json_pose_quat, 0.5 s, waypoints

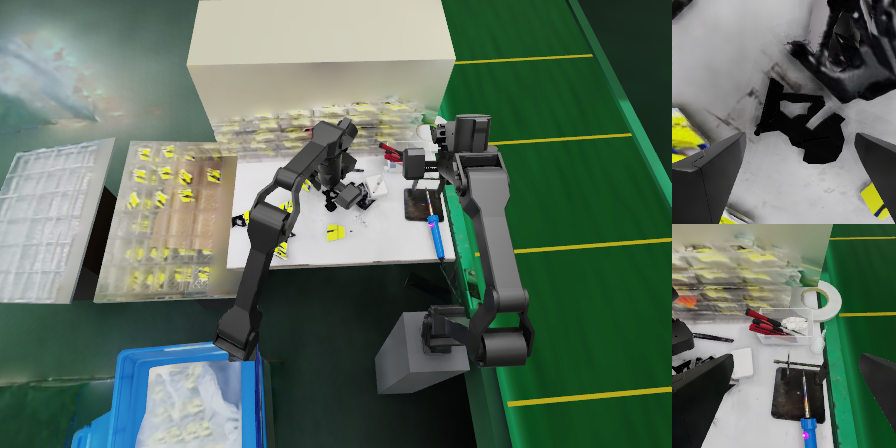R 344 -229 265, 75 1 -66, 2 -100 0, 86. L 397 15 23, -4 2 -100, -72 -70 1, 76. Camera -170 20 955, 46 -2 -89, -4 -100 0
{"right": {"position": [0.344, -0.229, 0.265], "rotation": [0.002, -0.912, -0.008, -0.411], "gripper": 0.086}, "left": {"position": [0.397, 0.015, 0.023], "rotation": [0.002, -0.921, 0.389, 0.023], "gripper": 0.076}}

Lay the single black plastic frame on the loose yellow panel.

{"left": {"position": [0.397, 0.016, 0.012], "rotation": [0.005, -0.921, 0.388, 0.020], "gripper": 0.021}}
